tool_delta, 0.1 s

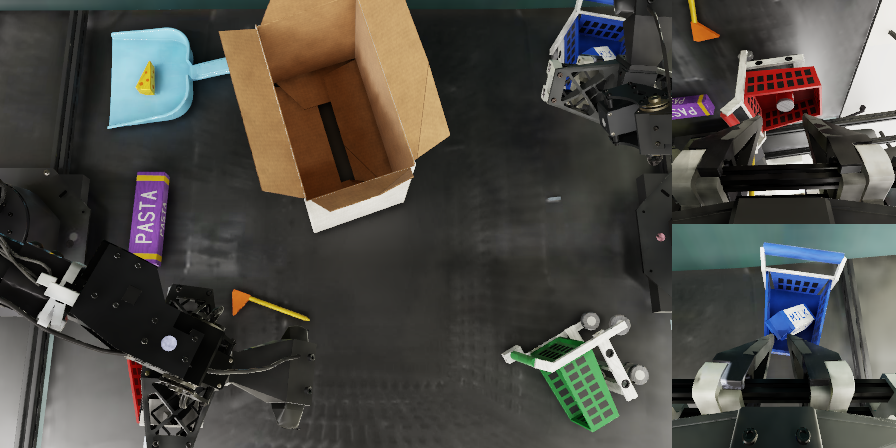R 310 682 367, 7 72 69, 100 0 -9, 13. L -192 651 -3, -33 94 -6, -6 -9 -99, 42. Camera 802, -3 97 24, 100 3 0

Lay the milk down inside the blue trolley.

R500500500500500500501 L488505497499500500501
